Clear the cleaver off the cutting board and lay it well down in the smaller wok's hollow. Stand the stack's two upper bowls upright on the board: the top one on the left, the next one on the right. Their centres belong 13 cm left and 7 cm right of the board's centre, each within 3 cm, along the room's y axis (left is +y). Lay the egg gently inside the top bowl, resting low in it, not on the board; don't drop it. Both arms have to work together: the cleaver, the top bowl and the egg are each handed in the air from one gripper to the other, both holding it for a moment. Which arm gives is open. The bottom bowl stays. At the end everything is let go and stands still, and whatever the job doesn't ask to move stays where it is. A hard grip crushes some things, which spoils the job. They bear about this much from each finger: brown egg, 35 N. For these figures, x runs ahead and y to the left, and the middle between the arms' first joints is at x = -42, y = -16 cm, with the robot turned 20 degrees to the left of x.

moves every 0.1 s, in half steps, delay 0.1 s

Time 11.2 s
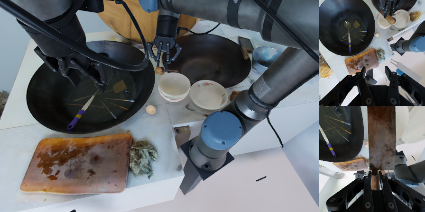C555 R504616376490581443599502486027 L459575313503600508596500472064

R587534617528490495490
R587540615526492495490
R584552612522492496490
R583558608522494496490
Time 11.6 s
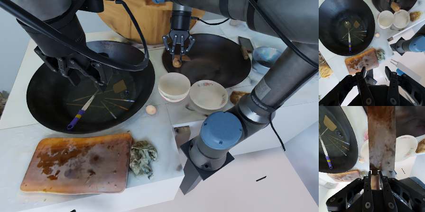C555 R518622394495589455600501491027 L459575313503600508596500472064

R580570605518494497490
R579574603516494498490
R576586598510494497490
R571590595508496498490
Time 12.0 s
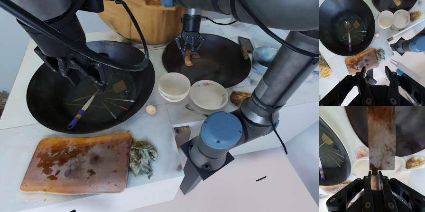C555 R532634413498594465600500495027 L459575313503600508596500472064

R570596591506496498490
R570596591508496500490
R569596589506496500490
R569598589506496500490
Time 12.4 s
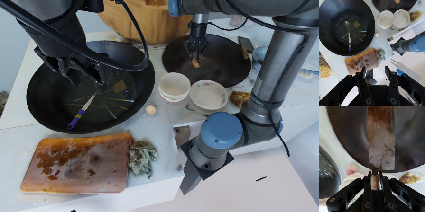C555 R545651430500595469600500498027 L459575313503600508596500472064

R569598589506496500490
R569598589508496500490
R564592584506496498490
R561588579506496498490
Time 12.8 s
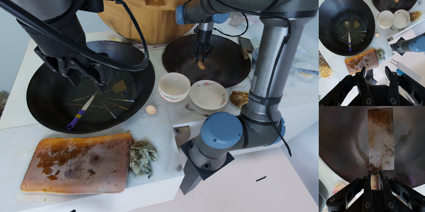C555 R557669446500596474600500500027 L459575313503600508596500472064

R547566560
R536548542
R518522520
R508512508
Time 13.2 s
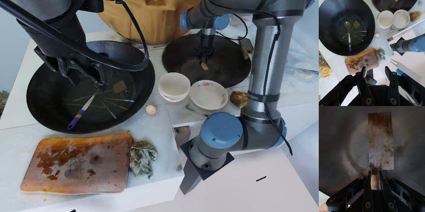C555 R565681457501597475600500502027 L459575313503600508596500472064

hold
hold
hold
hold
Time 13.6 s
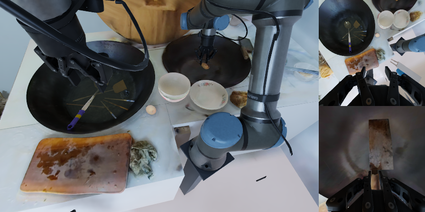C555 R565681457501597476600500502027 L459575313503600508596500472064

hold
hold
R501516498513500501490
R501534496523500502490
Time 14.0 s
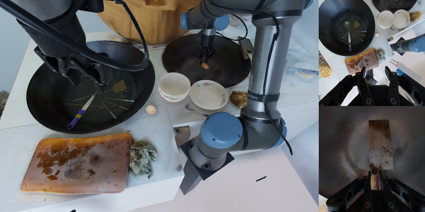C555 R565682457501597477600500502027 L459575313503600508596500472064

R502558491542500503490
R500570494552502502490
R499572490552502502490
R498566492546502502490
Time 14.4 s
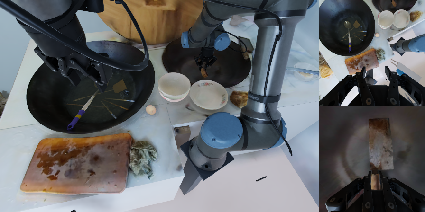C555 R566692455499600502600501501027 L459575313503600508596500472064

R499552490530502502490
R499540490517502502490
R498518494506500500529
R499508496502500499529
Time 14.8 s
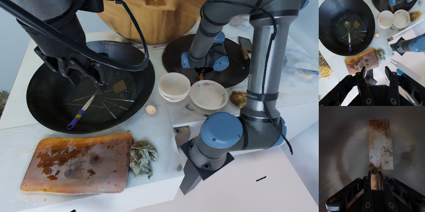C555 R566701454498598520600502500027 L459575313503600508596500472064

R500500500500500500529
R500500500498500501518
R499498502500500500505
hold
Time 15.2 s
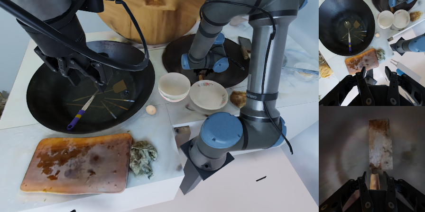C555 R566702454498598521600502501056 L459575313503600508596500472064

hold
hold
hold
R499478498 L495510503499498498524
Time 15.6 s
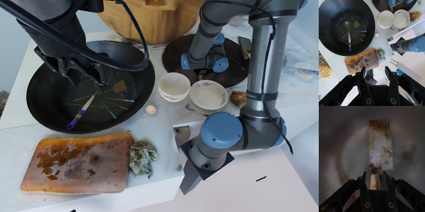C555 R566701454499598521600501500055 L459575313503600508596500472064

R500458500 L492520508499494496524
R499414496499498502500 L488532516498490494523
R496386493 L486536518498488494511
R489358482495492505500 L478550525497484490500
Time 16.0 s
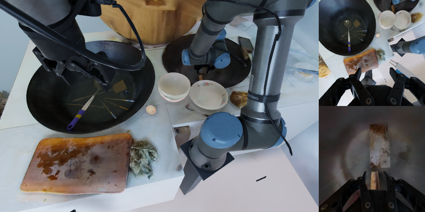C555 R566692453498598520600502501055 L458578315505600508597497476088

R483356474492488508500 L473562530497480488500
R479354466489484513500 L470572535496478486500
R480354464489486513500 L471574537496478486500
R473364447489486513500 L469576537496476486500
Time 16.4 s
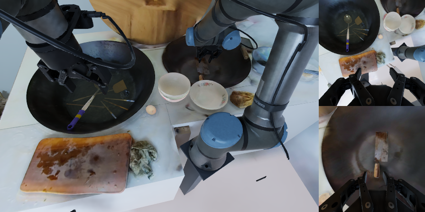C555 R562663447490599513599509509055 L453591321512599507599489489088

R465372433489484513500 L469574537498476486500
R456400406487484514484 L469574537498476486500
R448420392487482514484 L469574537496476485500
R443454372489484513486 L469576537496476485500
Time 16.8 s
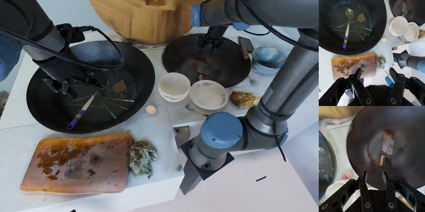C555 R556645434481598505597518516046 L448603327519598507598481503088

R439472367489484513500 L469576537496476485500
R438486363489486511500 L470572535496478486500
R438488363489486511500 L471568533496478486500
R443518389492490508500 L476556527497482490500
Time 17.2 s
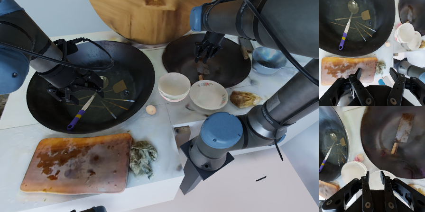C555 R545640410474596495593527524039 L442616334526596508595473517088

R448550413494492508500 L481546522498486492500
R463564456 L486534516498490494500
R475556478 L489528513498492494500
R489530499 L494516508499494496500
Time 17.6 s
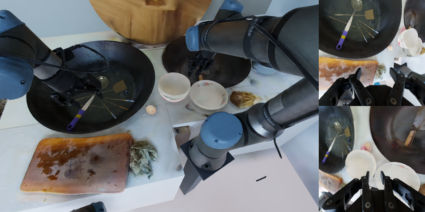C555 R537647396470595491591532527039 L439624338530595509591468526088

R496514499 L497506503
hold
hold
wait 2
R494514500500500500490
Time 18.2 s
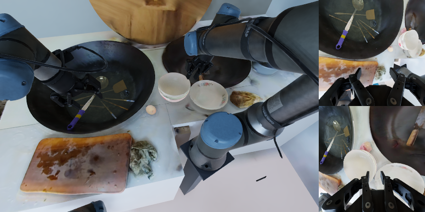C555 R536650396470595491591532527039 L438625338531595509590467528088

R489530499502500499490
R487538497502500499491
R489534497
R493520498498500501470
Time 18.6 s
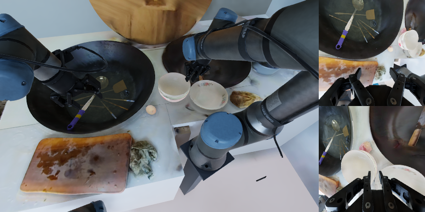C555 R534654396470595492591531528029 L438625338531594509590467528088

R498510499498500501470
R500502500500500500472
R500500500500500500488
hold
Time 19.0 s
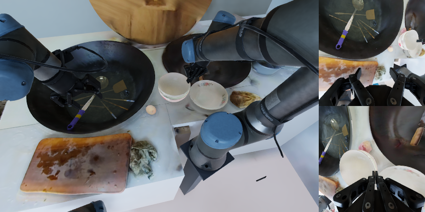C555 R534656395470595491591531527004 L438625338531594509590467528088

hold
R500478500
R500456500
R495410497501500504496
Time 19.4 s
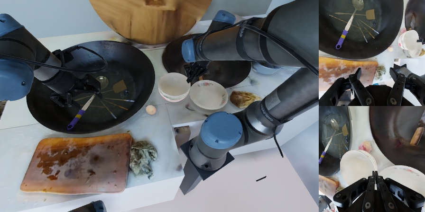C555 R534653395470595490591531527004 L438625338531594509590467528088

R490384494500500506496
R451398465
R418436435
R386478408
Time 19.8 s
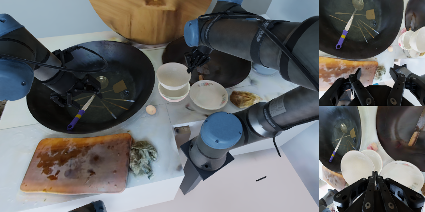C555 R526636390468594490590534527004 L438625338531594509590467528088

R385494404
R381504406
R381502406
R381502406
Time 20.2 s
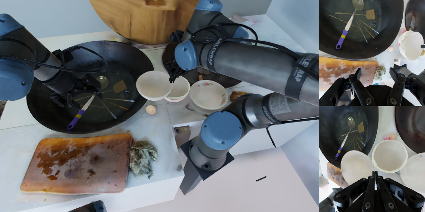C555 R508636375468594490590534527004 L438625338531594509590467528088

R383504405
R389504410
R392502413
R418502433
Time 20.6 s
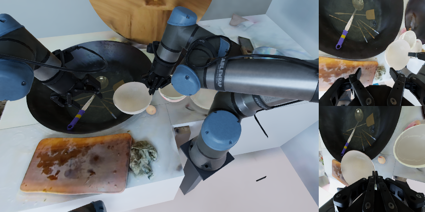C555 R487636358468594490590534527004 L438625338531594509590467528088

R441502452
R473502478
R489500490
hold
